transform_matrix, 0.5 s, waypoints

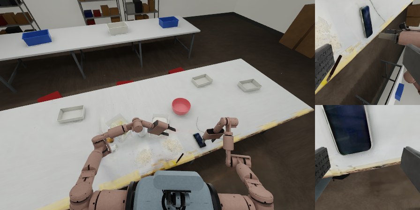R 493 -384 94, 1 3 -100, 15 -99 -3, 82. L 500 -41 221, 7 -82 -57, 5 -57 82, 81. Camera -49 70 1206, 65 1 -76, 3 -100 2
right matrix: 0.988 0.151 0.011 0.493 0.151 -0.988 0.033 -0.384 0.016 -0.031 -0.999 0.094; gripper: 0.082
left matrix: 0.996 0.046 0.075 0.500 0.088 -0.567 -0.819 -0.041 0.004 0.822 -0.569 0.221; gripper: 0.081

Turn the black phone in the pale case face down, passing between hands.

right matrix: 0.928 0.373 0.005 0.534 0.373 -0.928 0.001 -0.337 0.005 0.001 -1.000 0.051
left matrix: 0.996 0.046 0.075 0.500 0.088 -0.567 -0.819 -0.041 0.005 0.822 -0.569 0.221; gripper: 0.082
